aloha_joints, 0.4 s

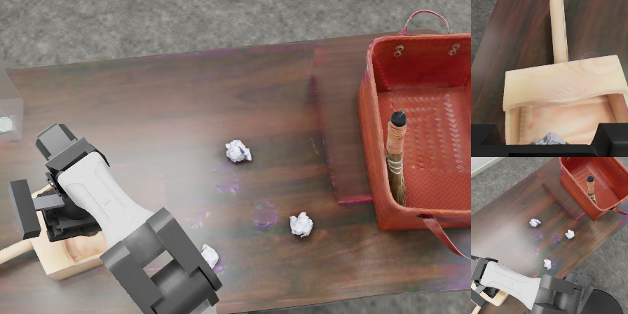R joints 16 103 74 -54 -26 -71, 316 129 67, -2 45 -89, 100 -2 -3, 35. Camera -55 8 1050, 36 -16 -92, -41 -91 0
[0.277, 1.806, 1.295, -0.942, -0.459, -1.243, 0.48]

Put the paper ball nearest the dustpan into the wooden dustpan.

[0.290, 1.816, 1.341, -0.979, -0.465, -1.274, 0.44]
